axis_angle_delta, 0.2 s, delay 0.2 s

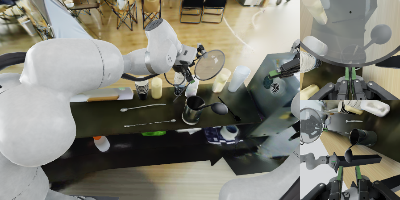R 545 -537 361, -4 88 -48, 28 -45 -85, 28. L 540 -174 328, 10 -53 -84, -97 -23 3, 7. Camera -5 -6 868, 61 4 -79, 4 -100 -2

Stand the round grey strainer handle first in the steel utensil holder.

right position: 0.0 0.0 0.0; gripper: 2.8
left position: 0.5 -5.5 1.0; rotation: -0.97 -0.18 -0.18 7.5; gripper: 0.0
